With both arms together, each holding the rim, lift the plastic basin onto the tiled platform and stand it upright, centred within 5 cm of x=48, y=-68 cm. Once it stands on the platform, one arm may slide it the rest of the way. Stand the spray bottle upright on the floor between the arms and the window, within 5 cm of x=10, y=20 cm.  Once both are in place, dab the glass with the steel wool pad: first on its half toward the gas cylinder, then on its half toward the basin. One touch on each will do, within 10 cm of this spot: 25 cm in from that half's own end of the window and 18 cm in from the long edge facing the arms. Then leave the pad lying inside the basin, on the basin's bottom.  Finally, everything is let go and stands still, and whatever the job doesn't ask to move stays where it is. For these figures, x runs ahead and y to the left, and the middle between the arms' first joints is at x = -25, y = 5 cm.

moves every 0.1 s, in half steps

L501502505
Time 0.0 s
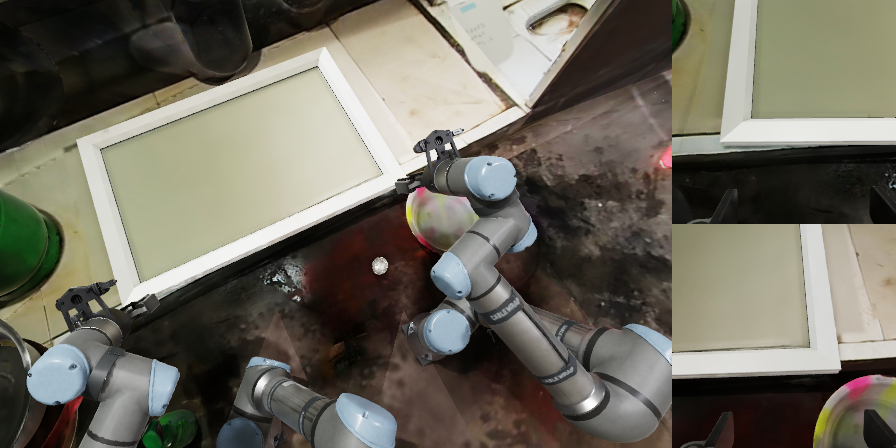C571 R546711359477585547591501542088 L380714279479587544590500544088

L506506517501500498500
L514512539503498495500
L525520564503498490500
L539530591504496486500
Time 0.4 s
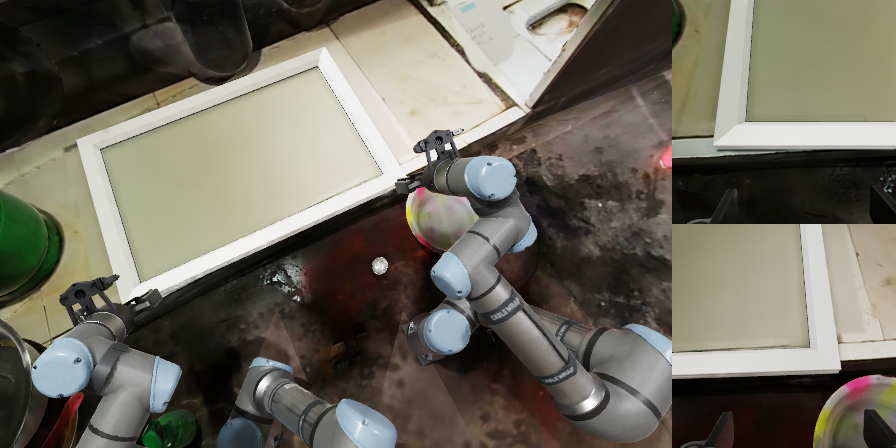C571 R546711359477585547591501542088 L382715283480587544589498545088

L558538615506496482500
L579548637505496480500
L606556655506494478500
L634564667507494476500
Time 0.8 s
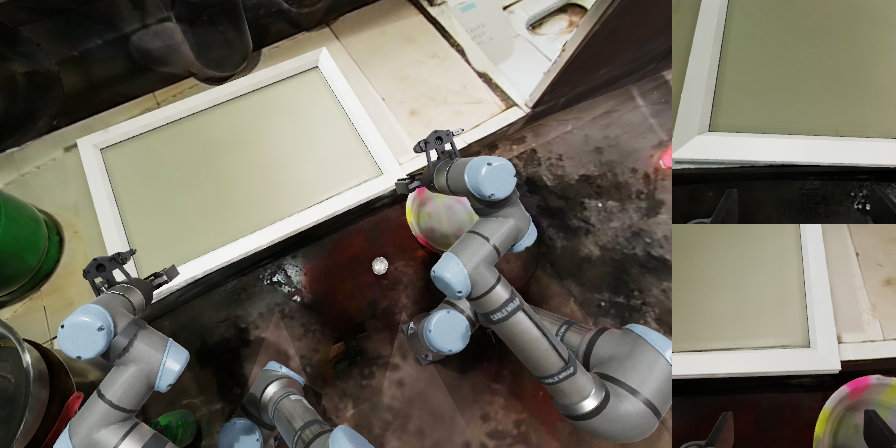C571 R546711359477585547591501542088 L390720298486588546588490546088

L661570672506492474500
L687574668506492474500
L651560626505494480500
L665560614505494480500
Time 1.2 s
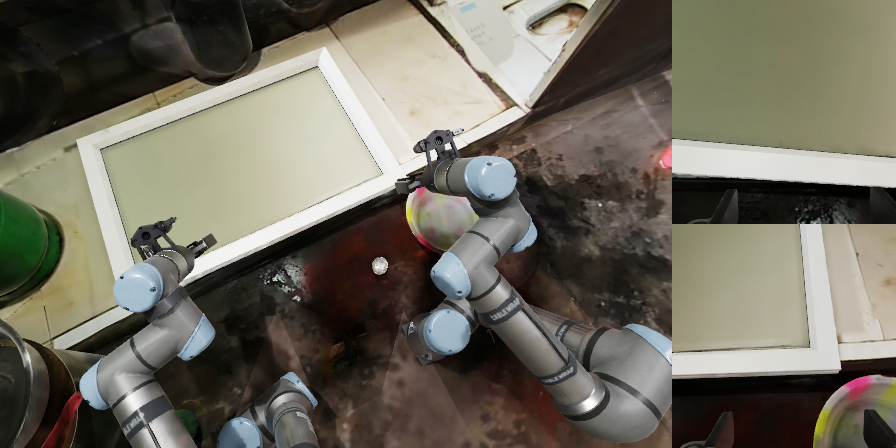C571 R546711359477585547591501542088 L409727318494587548585479548088

L677562602503496479500
L692564595504496477500
L700564586503496476500
L691560571503496479500
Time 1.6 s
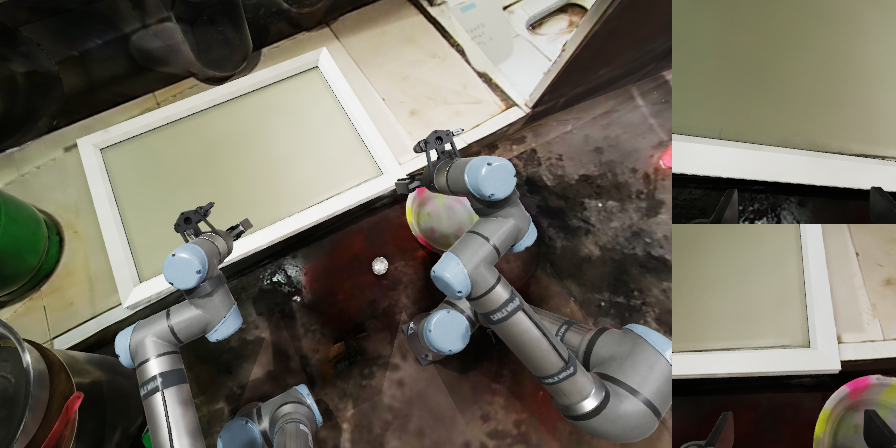C571 R546711359477585547591501542088 L431735330501587550582471549088

L664552553501496482500
L626540535501496487500
L583528521500498493500
L547516511
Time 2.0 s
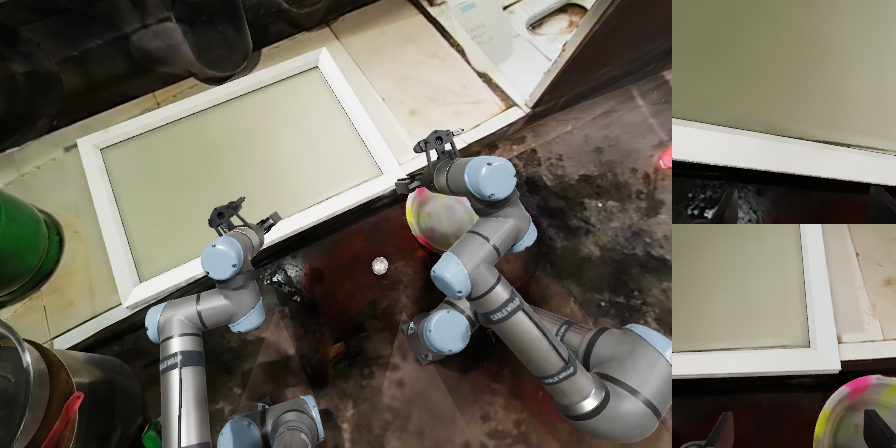C571 R546711359477585547591501542088 L447740335505586550579466550088

L525510505
L512506503
L506504501
hold
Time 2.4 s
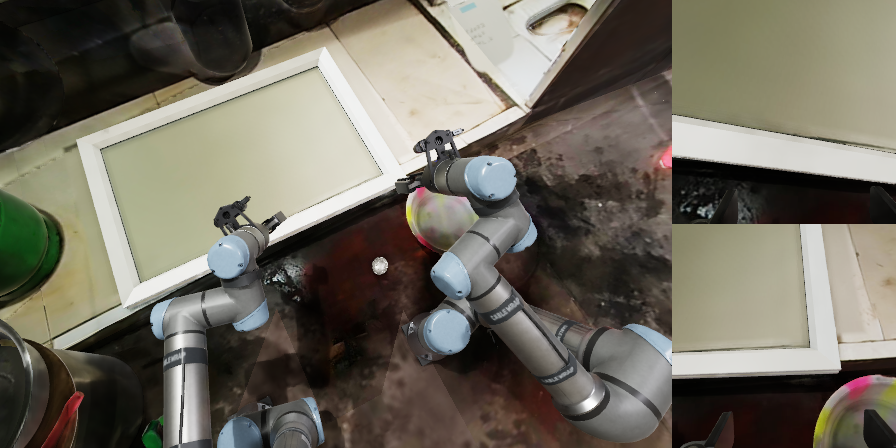C571 R546711359477585547591501542088 L450740335506586550579465551088

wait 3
L509504505
L532510521500498496500
L572524543502498489500
L624540566500496484500
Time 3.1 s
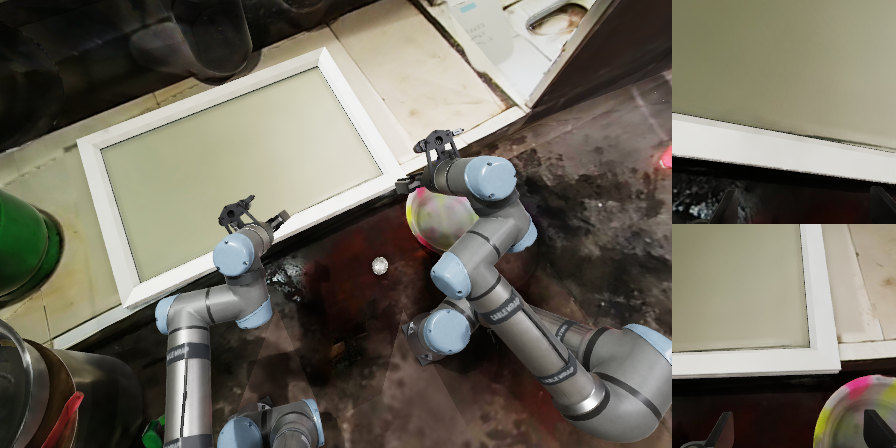C571 R546711359477585547591501542088 L453742337507586550578464551088

L682558584500496477500
L741580591498494471500
L702568570498496476500
L743586560497496473500
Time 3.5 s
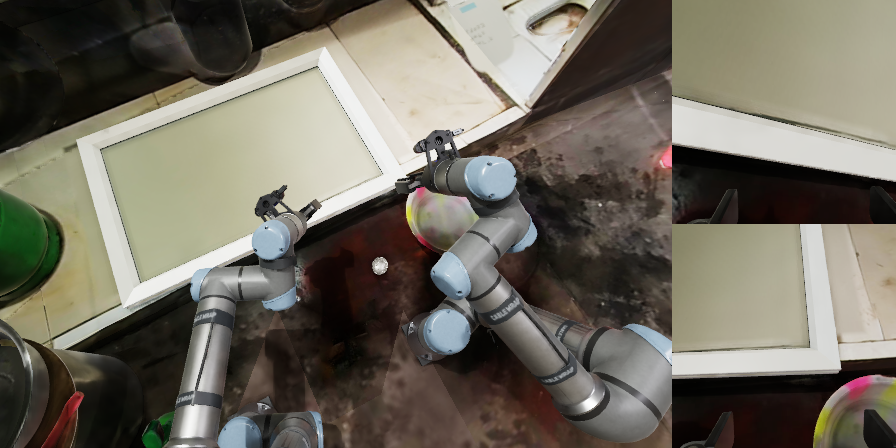C571 R546711359477585547591501542088 L477750347515585550573457553088

L781604543495496469500
L731586529495496476500
L773606510493496473500
L702580500495496481500
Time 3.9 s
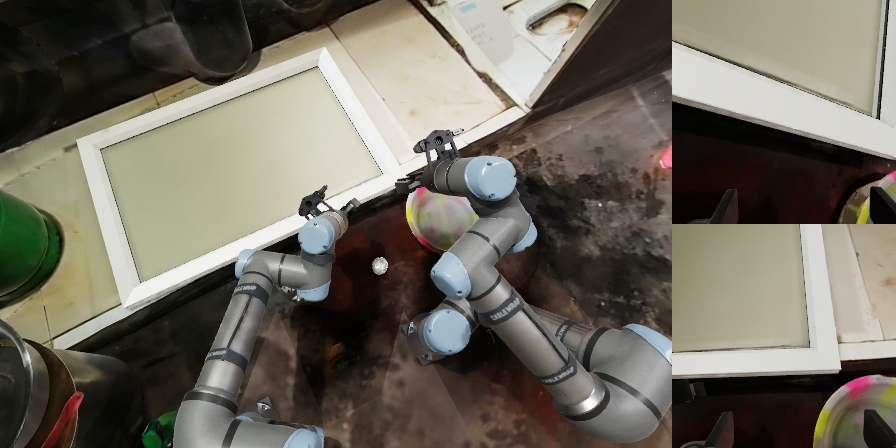C571 R546711359477585547591501542088 L507762351523584548567450555088

L742600480493496477500
L769616457492496474500
L721596461492498479500
L736606439490498478500
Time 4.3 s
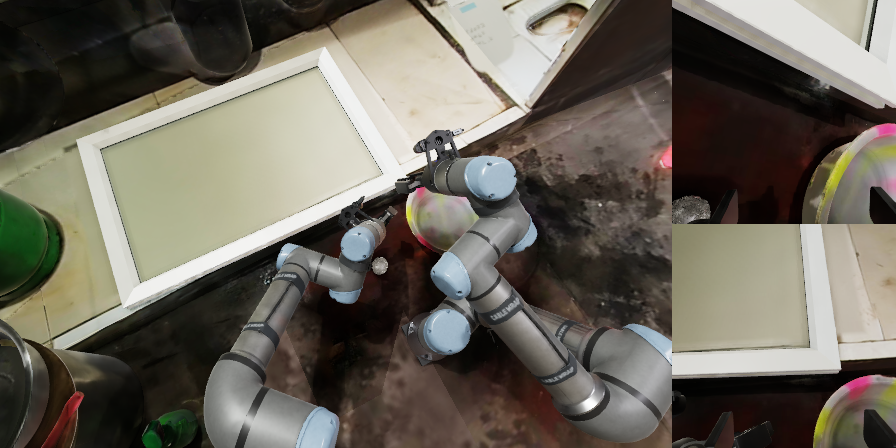C571 R546711359477585547591501542088 L536774348530583546561446557088

L724606428490498478500
L709602421491498481500
L669584430491498483500
L616558450494498490500
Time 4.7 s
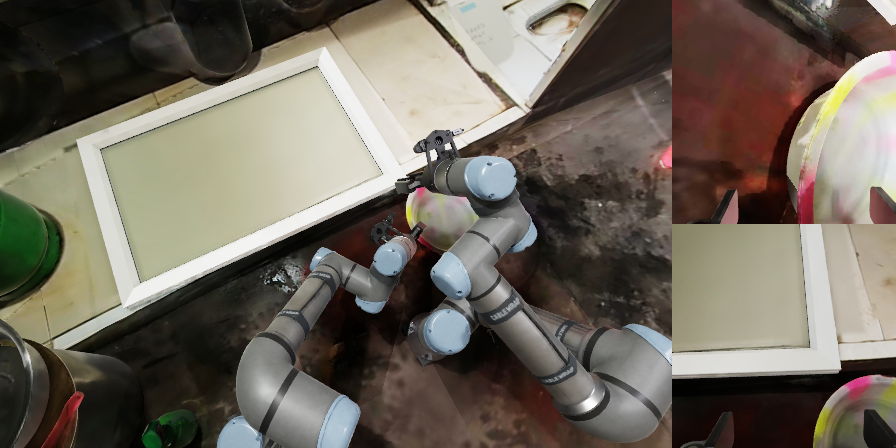C571 R546711359477585547591501542088 L560786340537583543556444560088

L568534468497498494500
L535516484
L516506493
L508502498
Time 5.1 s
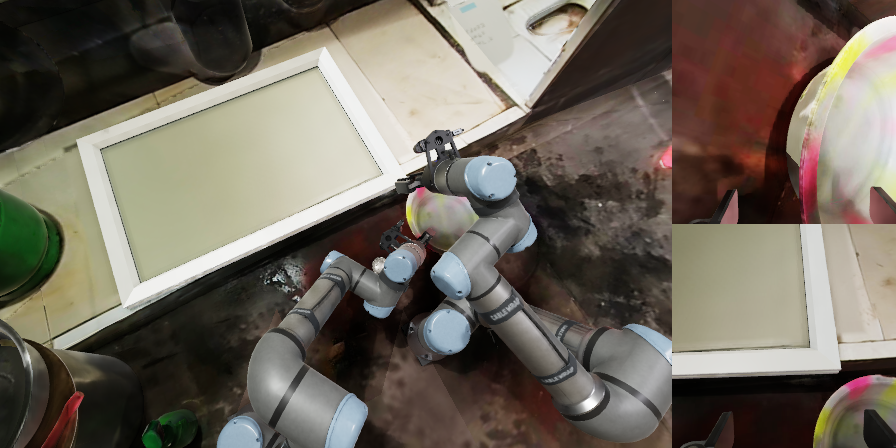C571 R546711359477585547591501542088 L566789337538582542555443561088

hold
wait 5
R502504504
R511516513496502495500
R526534531491504492500
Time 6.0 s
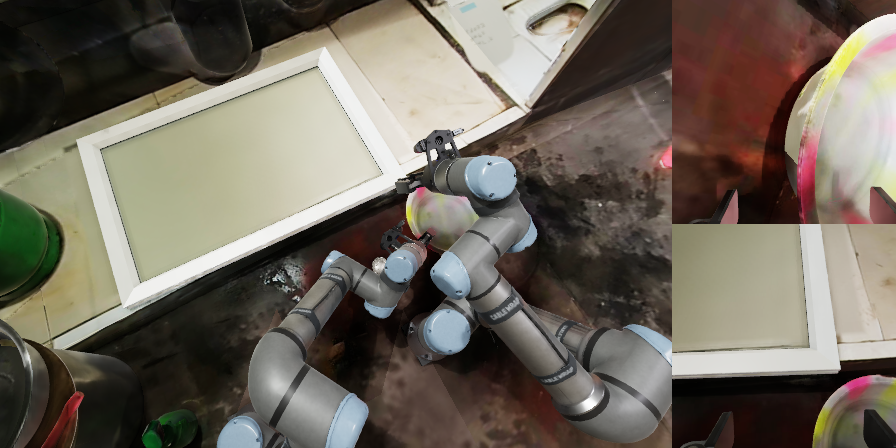C571 R546711360478586547591501541088 L567789337538582543555443561088

R545558550483506485500
R569582568475508483500
R595606584469510482500
R626630593461512484500
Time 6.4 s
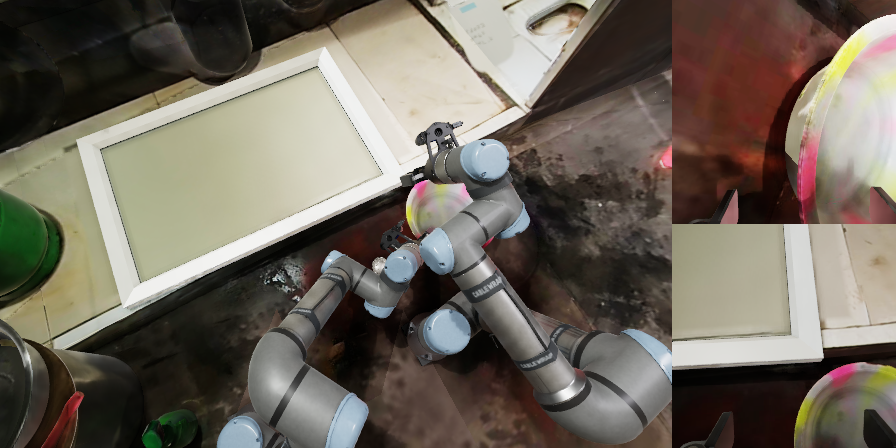C571 R553720367485591539592498539088 L567789337538582542555443561088

R656652597456514488500
R689670593450514494500
R655636568462512498500
R674646556460514504500
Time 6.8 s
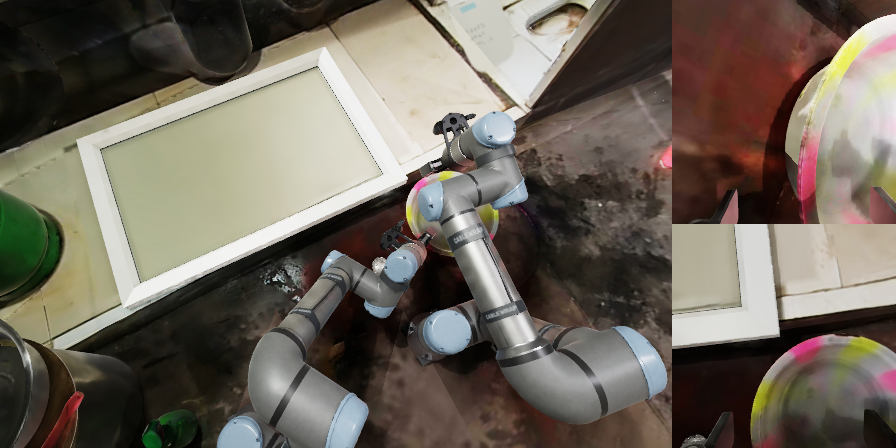C571 R573738378491597522594501534088 L567789337538582542555443561088

R694656540461516512500
R658624528470512512500
R679640515468514518500
R694652498470516524500
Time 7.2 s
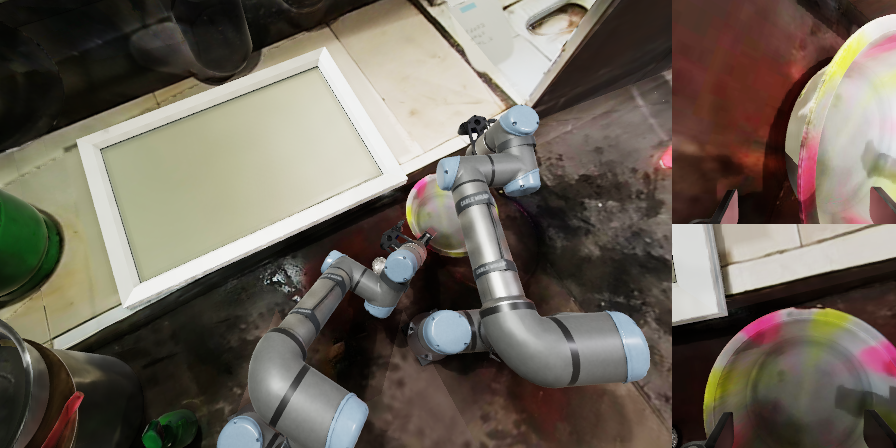C571 R593755382487599508596510527088 L567789337538582542555443561088

R713666481469520528500
R670632479477516524500
R669632465480516526500
R658626456485516526500
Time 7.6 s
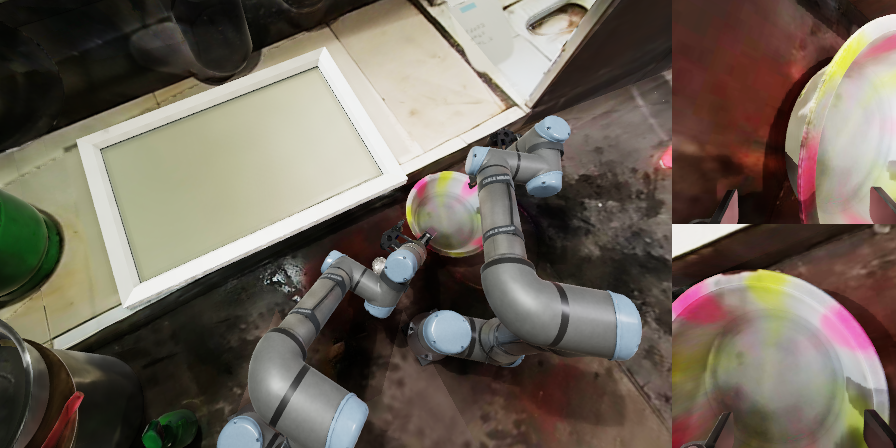C571 R615772380477597499596523519088 L567789337538582542555443561088

R652620448488516528500
R633608448492516525500
R603584456495514520500
R567556470496510514500
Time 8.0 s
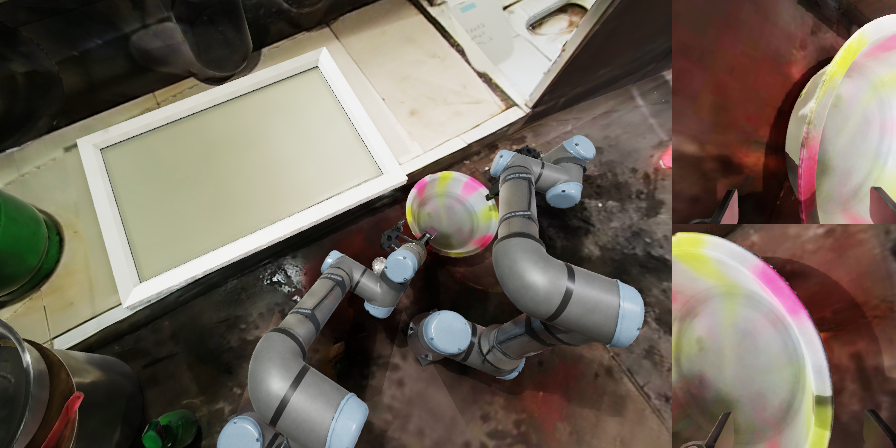C571 R631785374467594496594533512088 L567789337538582542555443561088

R539532481498506508500
R519516491
R509508496
R505504499
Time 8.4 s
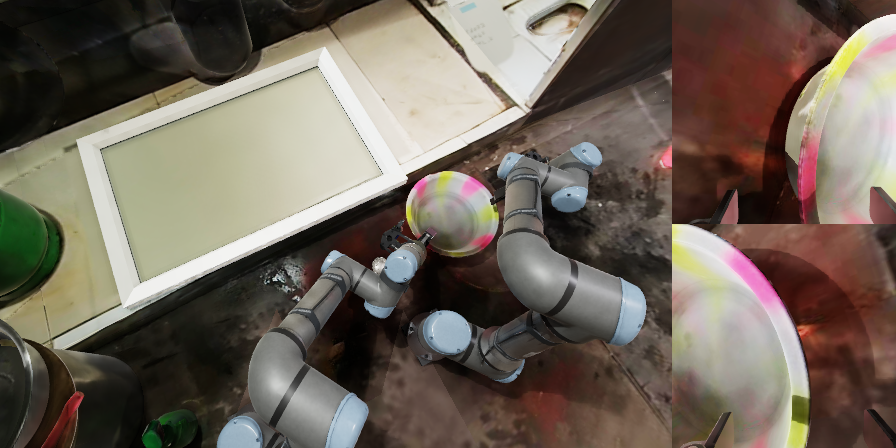C571 R635788372465594496593535510088 L567789337538582542555443561088

hold
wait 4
R499510497500500500492 L507508504500500500491
R499518497500500500492 L515516506500500500491
R500528496500500500492 L523524509500500500491
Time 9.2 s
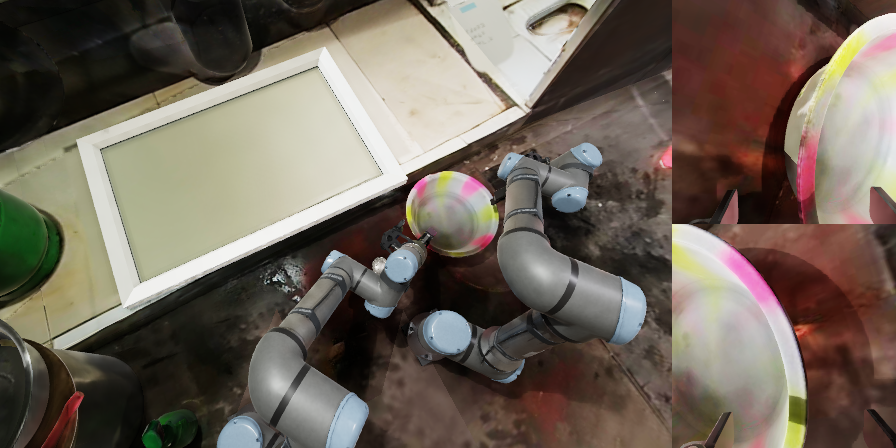C571 R635789372465593496593536509086 L567790337538582542555443561085

R501532494 L526530511
R501532494500500500495 L526530511
R501532494 L524530510
R501530494 L522528510
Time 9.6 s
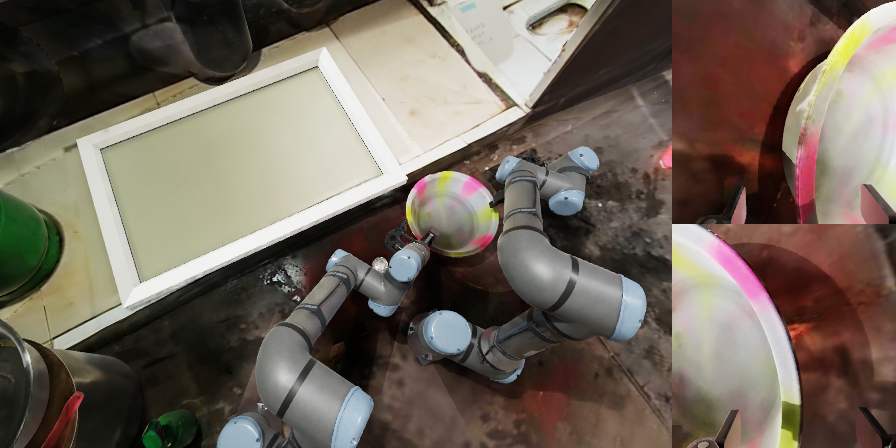C571 R635793372465593496593536509080 L570793338538582542555443561079

R500526496 L520526509
R500524496 L518524508
R500518496 L515518506
R498518496500500500469 L512518507500500500469
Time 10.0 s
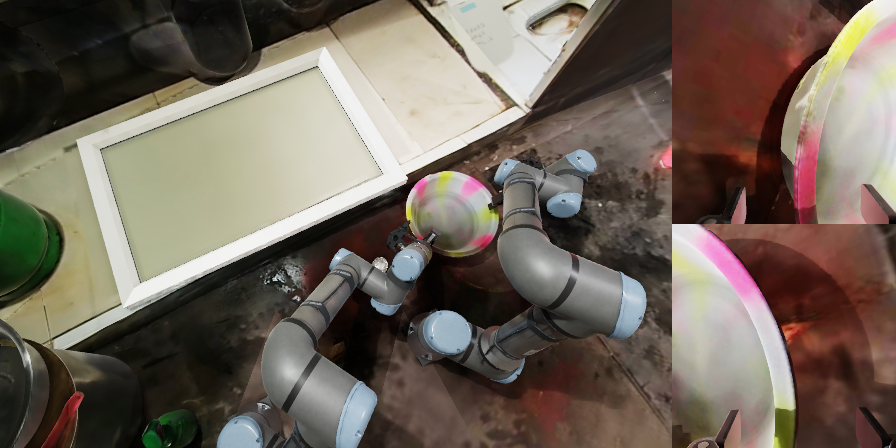C571 R636795371464593496593536509080 L573795339538582542555443561079

R497516498500500500469 L509516508500500500469
R495518497500500500469 L508518507500500500469
R494516499 L507518509
R494516499500500500476 L507516509500500500480
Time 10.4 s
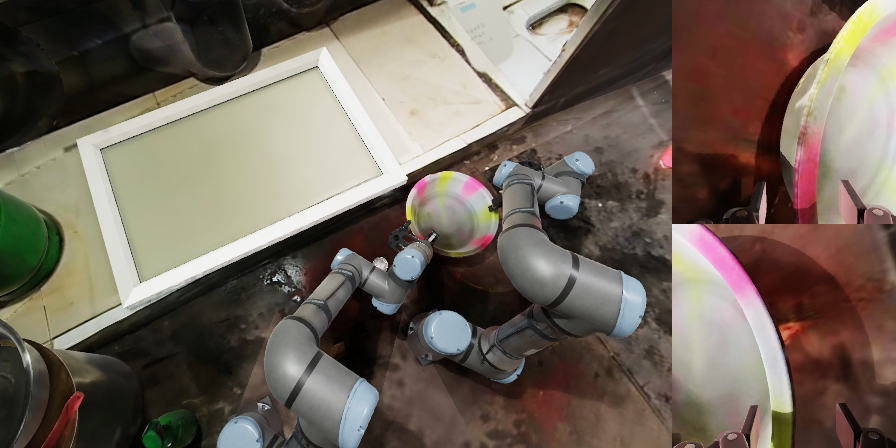C571 R635797371464593496593536509052 L574797340538582543555443561050

R493514500500500500493 L505516508500500500495
R493514500 L506514506
R493512500 L506514506
R494512499 L504512505
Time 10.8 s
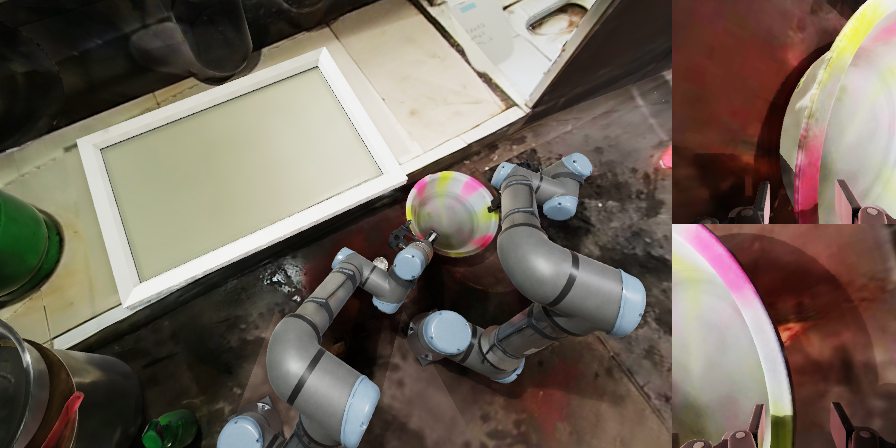C571 R635799371464593496593536509049 L574798340539582543555443561048

R494510499 L504512505
R496510500 L504512505
R496510500 L504510505
R496510500 L504510505
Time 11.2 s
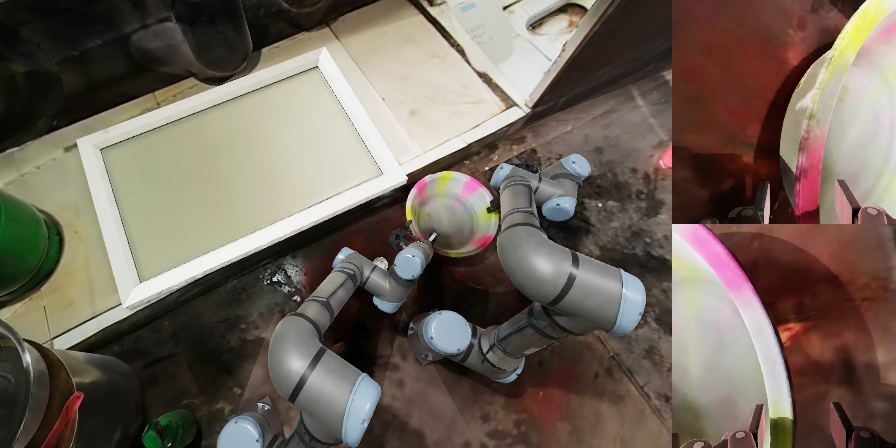C571 R634800371464593496593536509049 L575799341539582543555443561048

R496510500 L504510505
R494510499 L504510505
R494510499 L502510504
R494508499 L502510504
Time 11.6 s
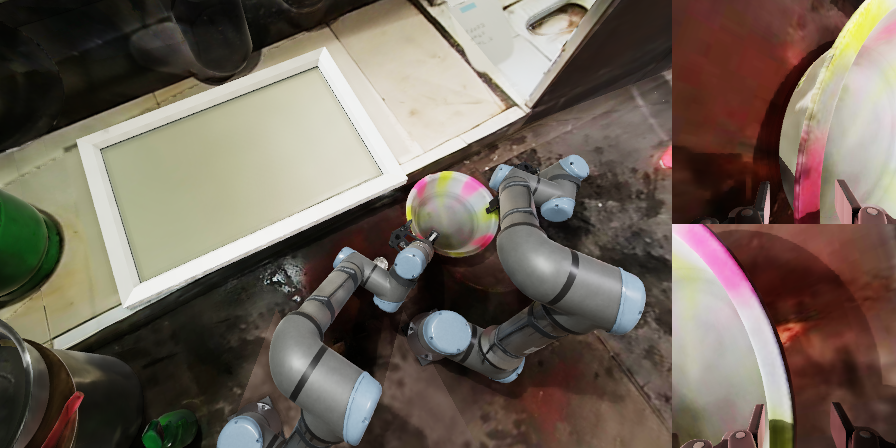C571 R634801371464593496593536509049 L575800341539582543555443561048

R495508501 L502512504
R495508501 L502510504
R496506500500498500460 L502510504499500502460
R497504501500498500460 L502508504499500502460
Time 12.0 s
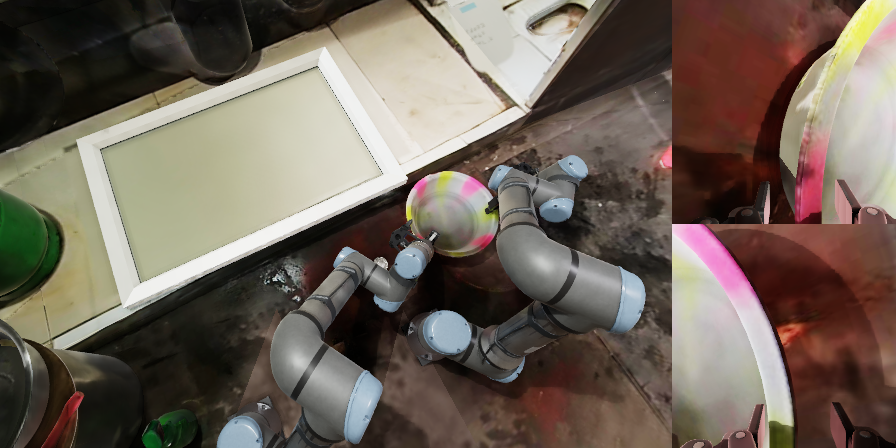C571 R634802371464593496593536509049 L575801342539582543555443561048

R497504501500500500460 L501506503499500502460
L499506502
R497502501500500500460 L500504500500500500463
R497502501500500500475 L500504500500500500478
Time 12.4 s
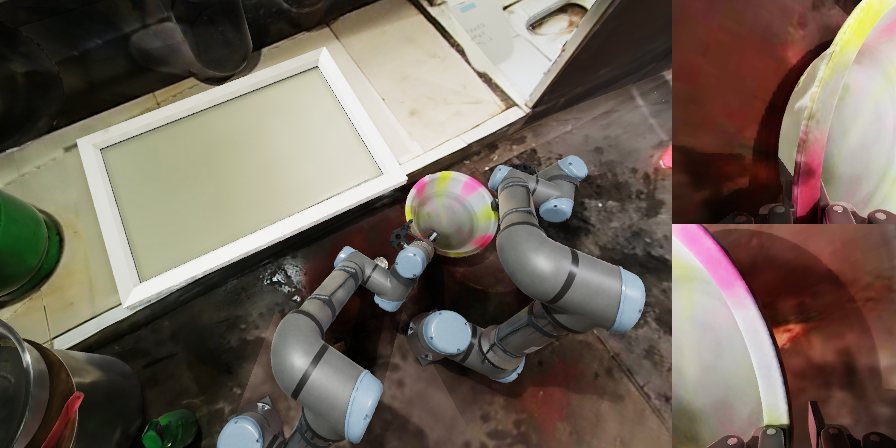C571 R634802371465593496593536509019 L576801342538582542555443561016

R498502499500500500482 L498502499500500500484
R498502499500500500482 L498502499500500500484
R498502499500500500482 L498502499500500500484
hold
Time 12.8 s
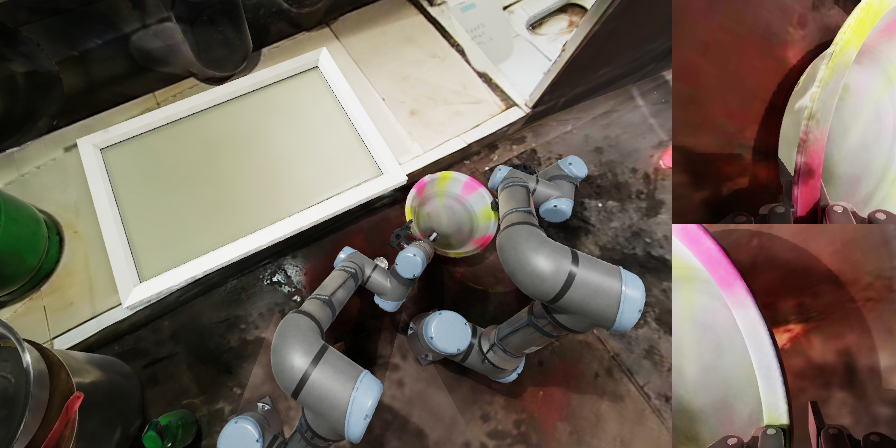C571 R634802371464593496593536509019 L576801342538582543555443561016

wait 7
R502468501 L504470500
R506436501 L508438502
R524394507 L526396506
R544362512 L546362513
R563346516 L564344517
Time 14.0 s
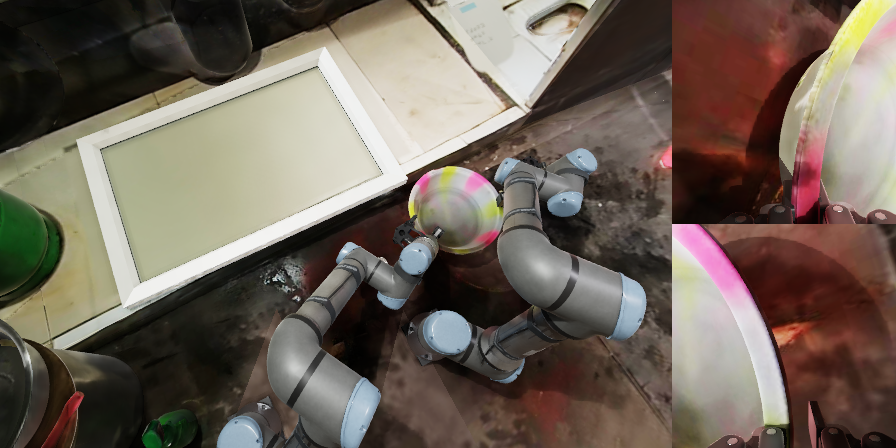C571 R636792372464593496593536509019 L578791342538582542555443561016

R575336519 L577334520
R561372515 L563370516
R563370516 L563368519
R563366519 L564364521
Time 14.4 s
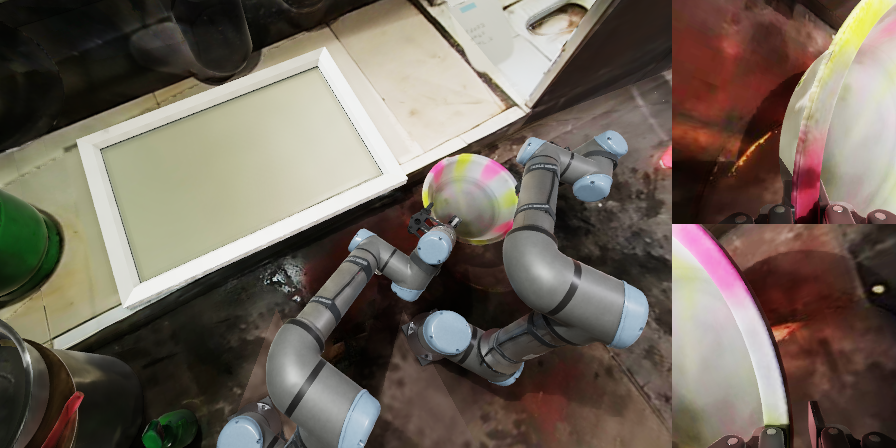C571 R644775374464593496593536509019 L586774345538582542555443561016

R550354537 L552350538
R537344552 L537338555
R506346576 L508340577
R482352594 L484348595
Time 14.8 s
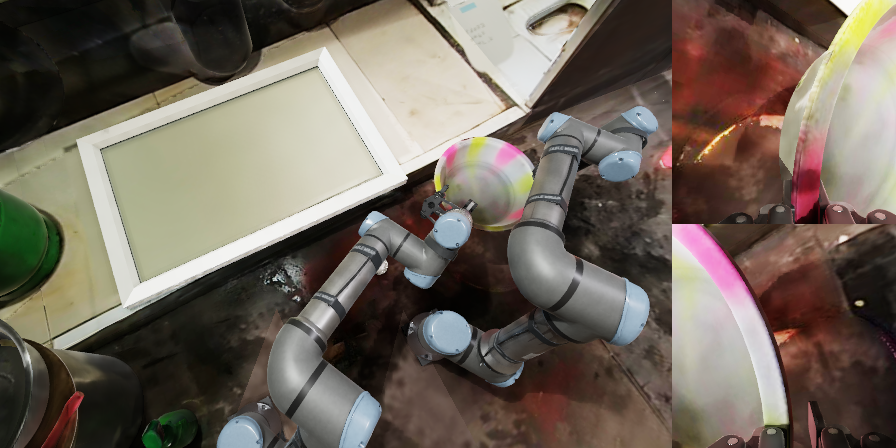C571 R649757380464593496593536509019 L591756350538582542555443561016

R471394589 L471390589
R466432577 L468428578
R470466563 L471464564
R473488554 L474486556
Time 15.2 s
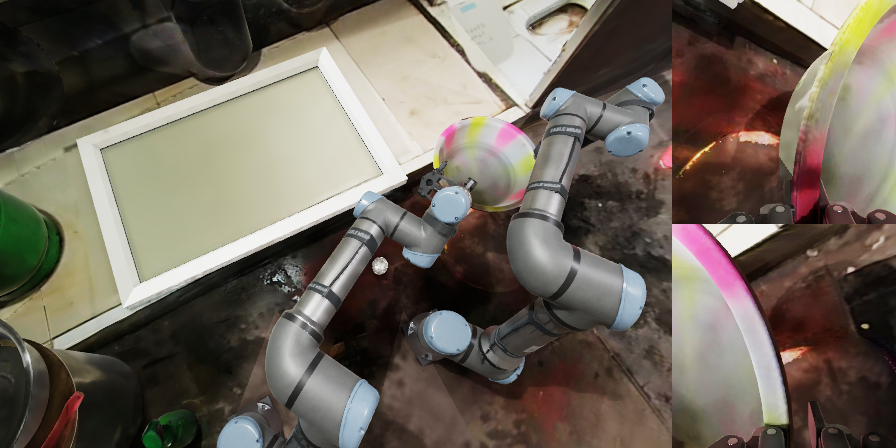C571 R645746389464593496593536509019 L587746360538582542555443561016

R475498550 L475496550
R474504548 L476502549
R475506546 L477504547
R478506541 L480506542
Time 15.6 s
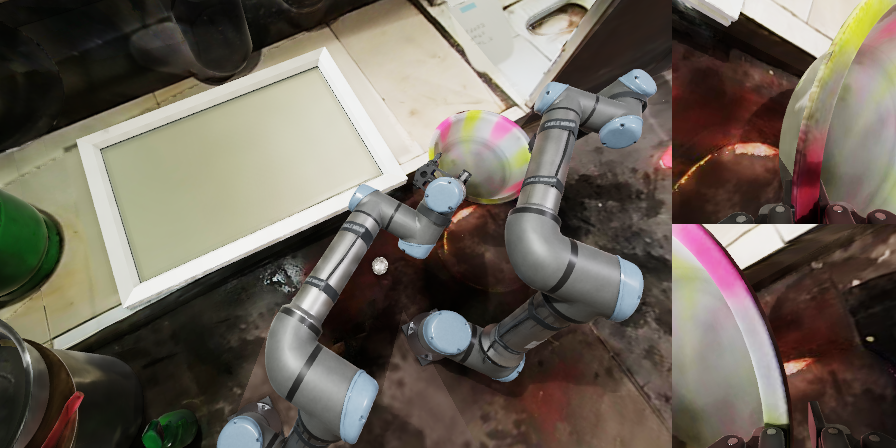C571 R642746395464593496593536509019 L584746366538582542555443561016

R478510541 L480508542
R478512541 L480510542
R477514542 L479512543
R477514542 L479512543
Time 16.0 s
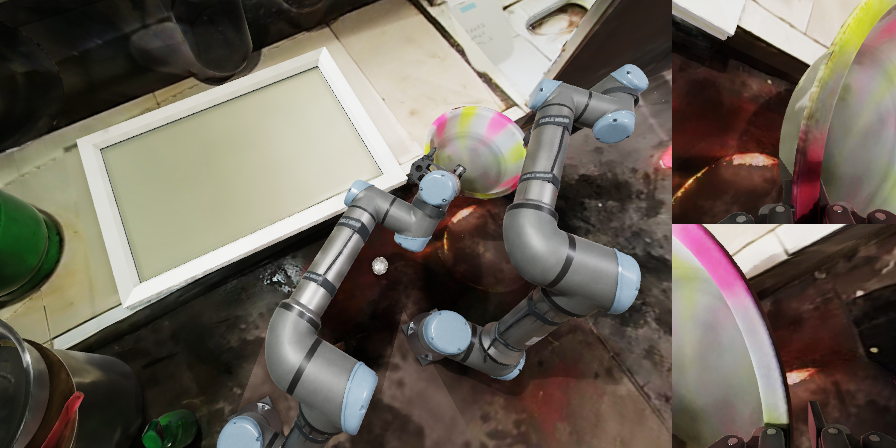C571 R640748399464593496593536509019 L582747370538582542555443561016

R476514544 L478512545
R476514544 L478514545
R476516544 L478514545
R478514541 L480512542
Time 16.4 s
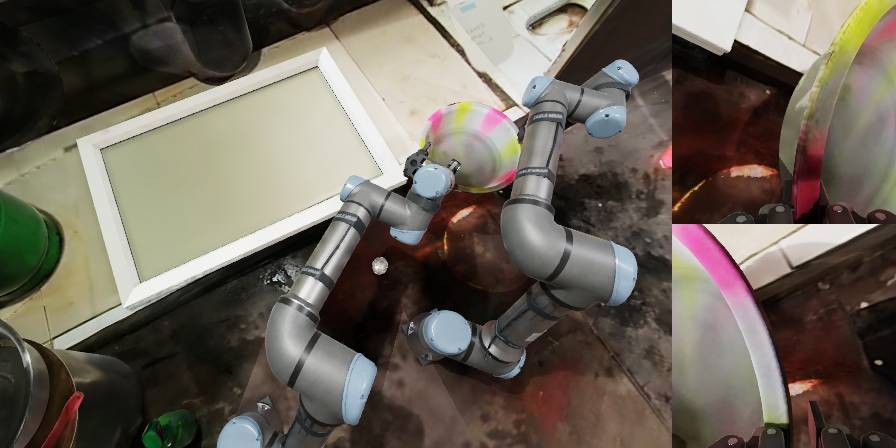C571 R637749404464593496593536509019 L579749375538582542555443561016

R478514541 L480514542
R478514541 L480514542
R477516542 L479514543
R477516542 L479514543
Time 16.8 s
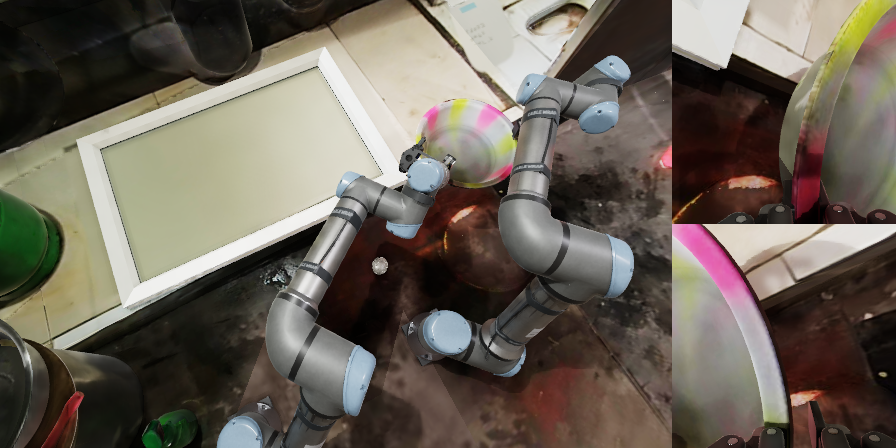C571 R635751409464593496593536509019 L577750380538582542555443561016

R476516544 L478514545
R476516544 L478514545
R476516544 L478514545
R478514541 L480512542
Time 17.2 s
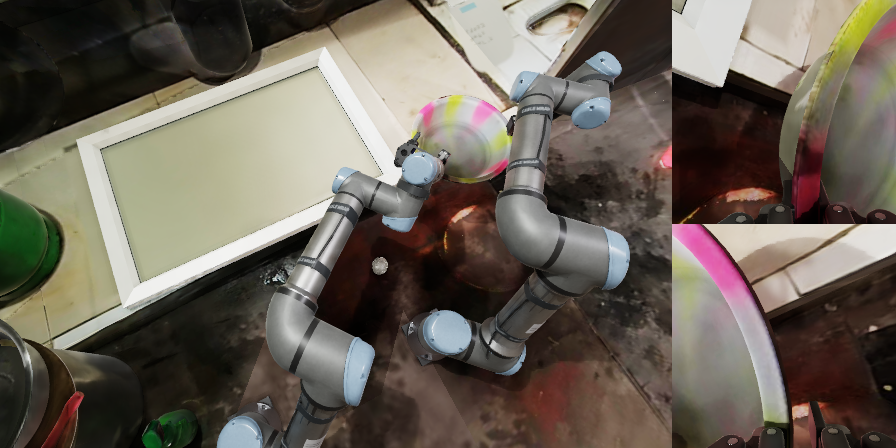C571 R632753414464593496593536509019 L574752385538582542555443561016

R478514541 L480514542
R478514541 L480514542
R477514542 L479514543
R476516544 L477514542
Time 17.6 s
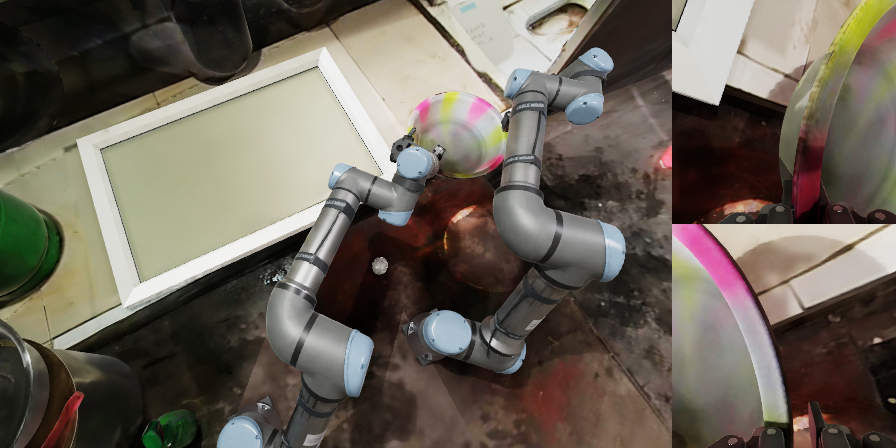C571 R630754419464593496593536509019 L572754390538582542555443561016

R476516544 L476514544
R476516544 L476514544
R476516544 L478514545
R478514541 L480514542
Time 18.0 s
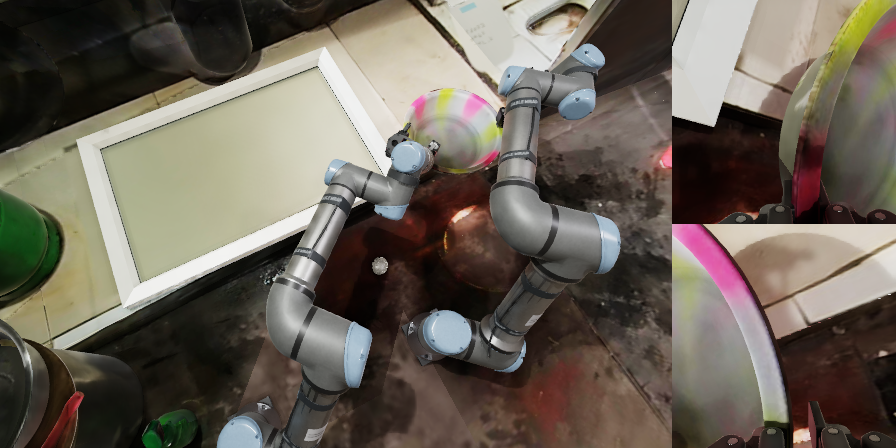C571 R627756424464593496593536509019 L569755395538582542555443561016

R478514541 L480514542
R478514541 L480514542
R477514542 L477514542
R476516544 L477516542
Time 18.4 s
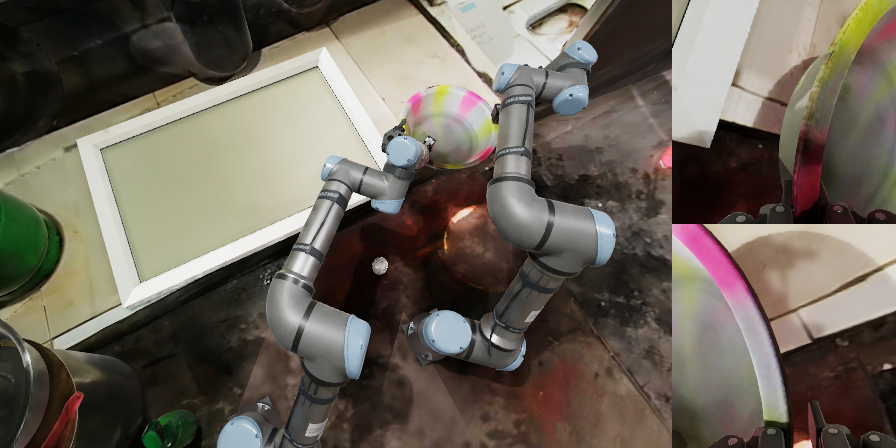C571 R625758429464593496593536509019 L567757400538582542555443561016

R476516544 L476516544
R476516544 L476516544
R476516544 L478516545
R478514541 L480514542
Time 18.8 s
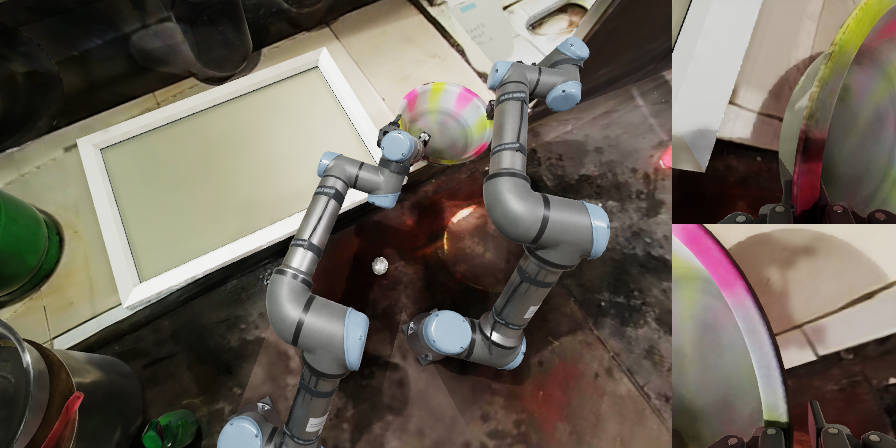C571 R622760434464593496593536509019 L564759405538582542555443561016

R478516541 L480516542
R478516541 L480516542
R477518542 L480518542
R477518542 L479518543
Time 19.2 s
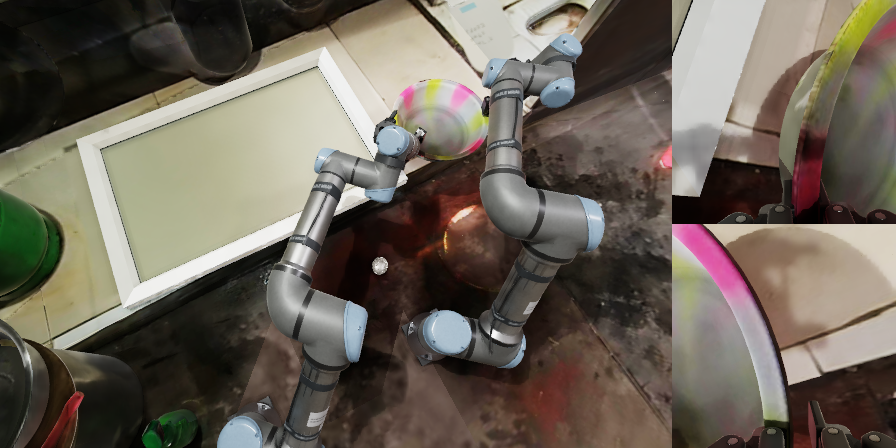C571 R620761438464593496593536509019 L562760409538582542555443561016

R476518544 L479518543
R476518544 L479518543
R476518544 L479520543
R479518539 L479518539
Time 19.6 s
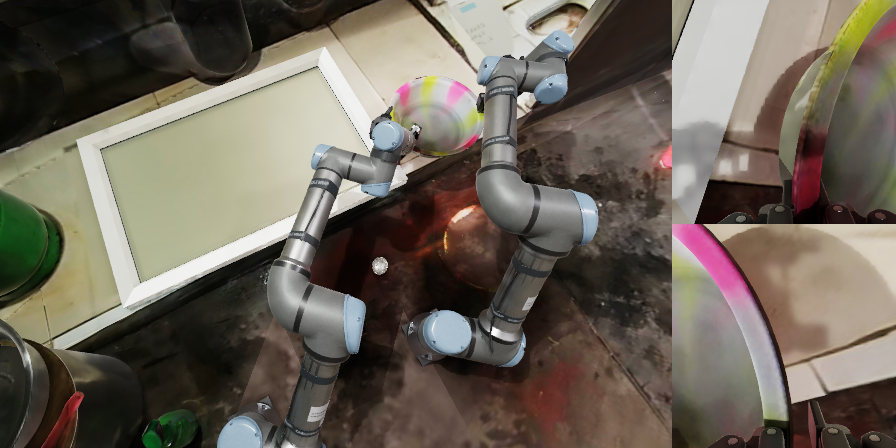C571 R617763443464593496593536509019 L559762414538582542555443561016

R484522535 L484522535
R487526530 L489526531
R491530527 L491530527
R493530524 L493530524
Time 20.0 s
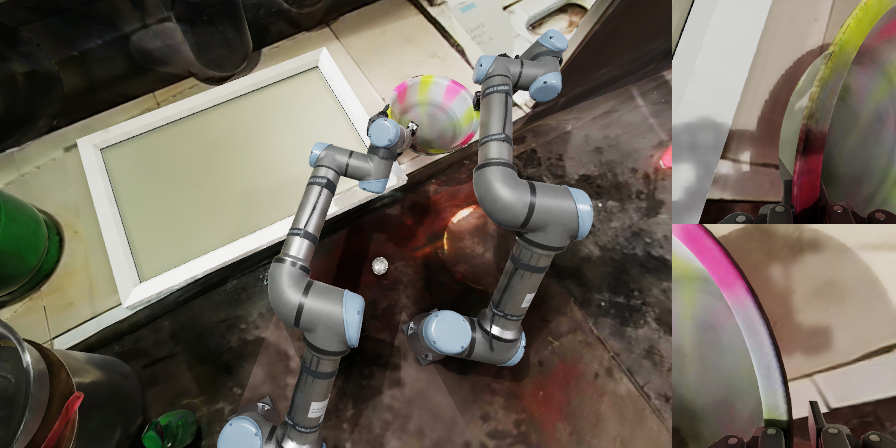C571 R616766447464593496593536509019 L558765418538582542555443561016

R494530522 L494530522
R495528520 L496528519
R496524519 L496526519
R495522516 L497524517
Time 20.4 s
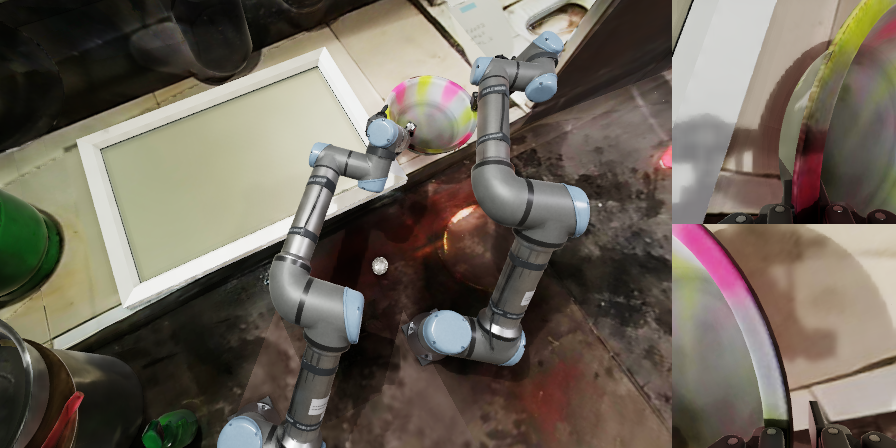C571 R615770449464593496593536509019 L557769420538582542555443561016

R496520514 L498520515
R496518514 L497520512
R497516512 L497518512
R496516511 L498516511
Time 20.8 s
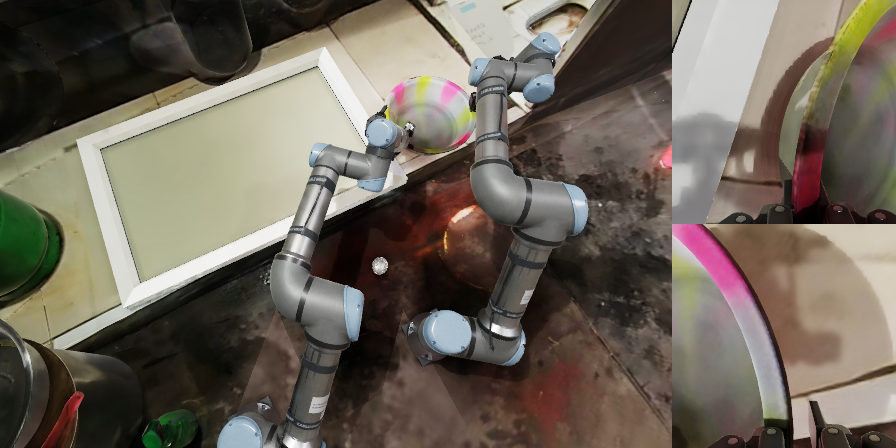C571 R615772451464593496593536509019 L557771422538582542555443561016

R496514511 L498514511
R497512510 L498512511
R497512510 L499512509
R498510508 L498510508
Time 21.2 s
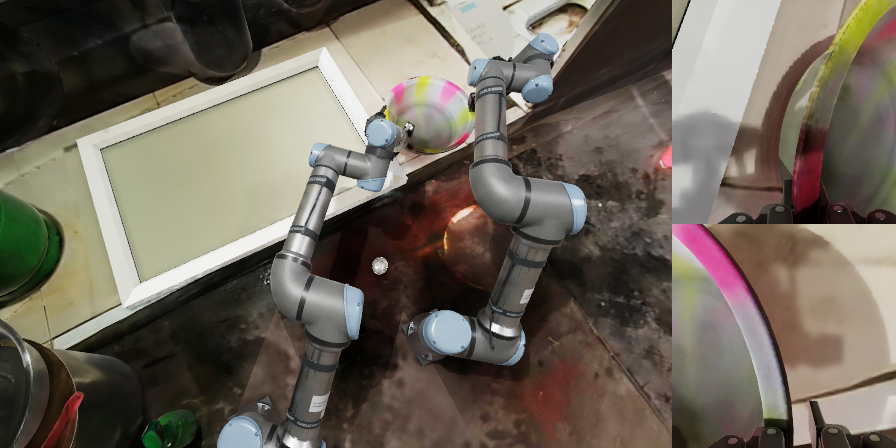C571 R615773452464593496593536509019 L557772423538582542555443561016

R498510508 L498510508
R498508508 L499510506
R497506505 L499508506
R497506505 L500508504
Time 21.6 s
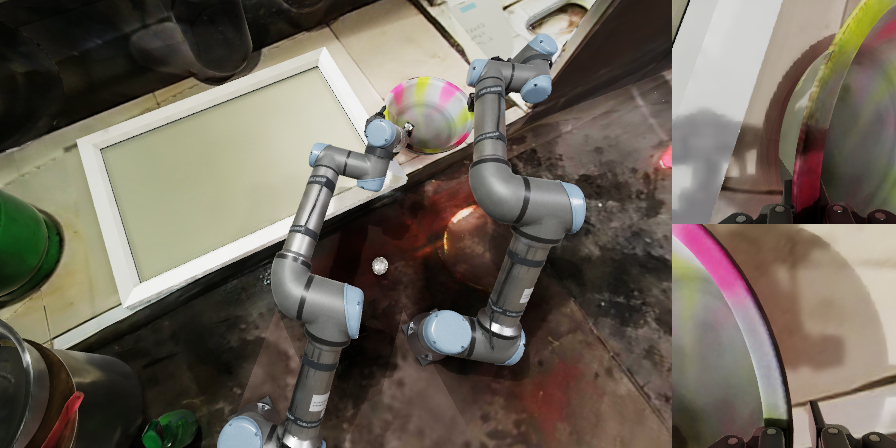C571 R615774452464593496593536509019 L557773423538582542555443561016

R498508503 L500508504
R498508503 L499508502
R499510502 L499510502
R499510502 L499510502
